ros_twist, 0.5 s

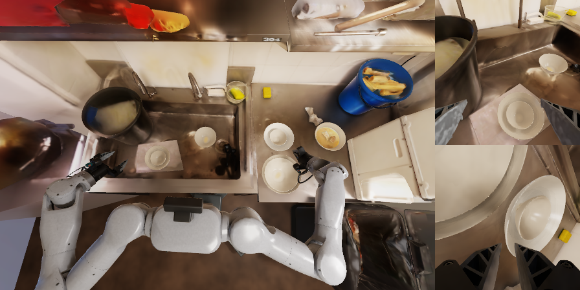R 347 -491 265, 59 20 -78, 60 53 60, 14. L 254 393 332, 74 -33 -58, -41 -91 0, 83. Camera 89 -96 1140, 30 2 -95, 6 -100 0

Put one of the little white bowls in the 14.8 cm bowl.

right_twist: {linear: {x: 0.115, y: 0.024, z: 0.004}, angular: {x: -0.23, y: -0.02, z: 0.24}}
right_gripper: {position: 0.014}
left_twist: {linear: {x: 0.000, y: 0.000, z: 0.000}, angular: {x: 0.00, y: 0.00, z: 0.00}}
left_gripper: {position: 0.083}
